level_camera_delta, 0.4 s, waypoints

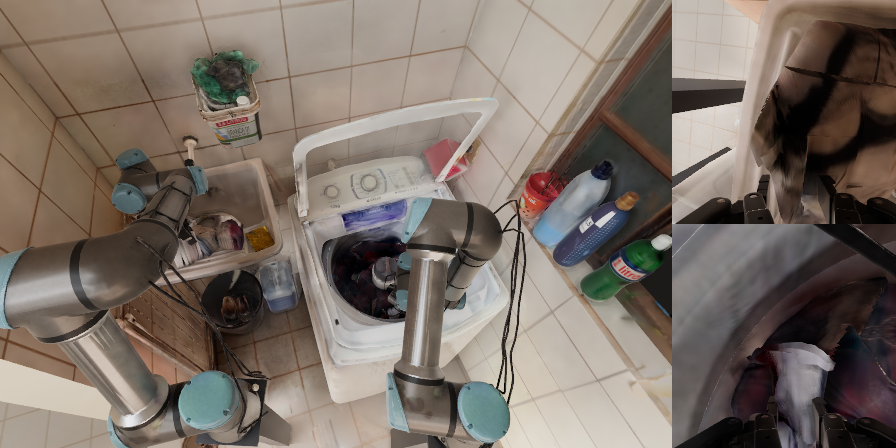R 262 1372 529, 4 99 -14, -77 12 63, 30. L -474 966 607, 25 94 -21, -42 30 85, 44. Camera 1737, 0 83 56, 100 0 0

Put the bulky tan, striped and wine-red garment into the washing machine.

R500508502499500499470 L500501499500500499456
